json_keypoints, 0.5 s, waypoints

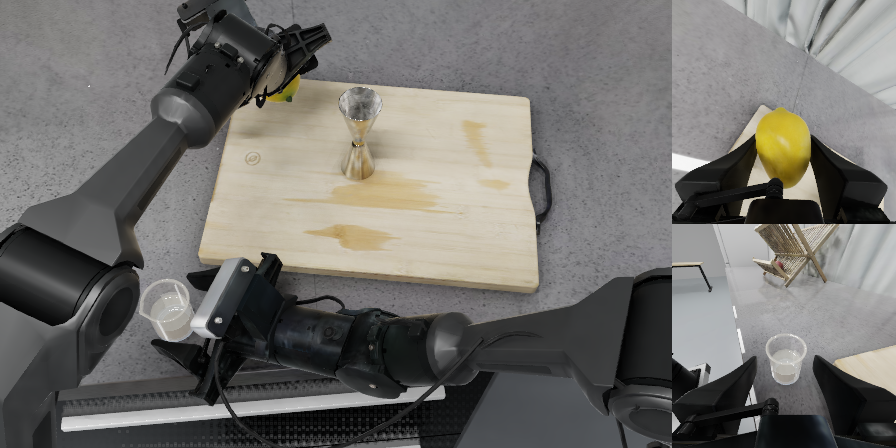R 215 160 42, 40 84 -36, 90 -43 -1, 73. L 501 58 88, 64 -10 -76, 25 -91 33, 59. Camera -103 31 711, 53 -5 -85, -8 -100 0
{"right": {"points": [167.3, 59.0, 84.8, 173.5, 180.4, 42.4, 257.5, 140.0, 41.6]}, "left": {"points": [424.4, 69.9, 179.3, 511.0, 21.9, 100.9, 491.2, 93.8, 74.7]}}

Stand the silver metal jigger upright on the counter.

{"right": {"points": [176.3, -38.4, 89.5, 209.7, 81.9, 64.8, 278.9, 32.7, 64.6]}, "left": {"points": [423.7, 67.7, 179.1, 508.8, 24.9, 98.7, 492.0, 86.3, 76.4]}}
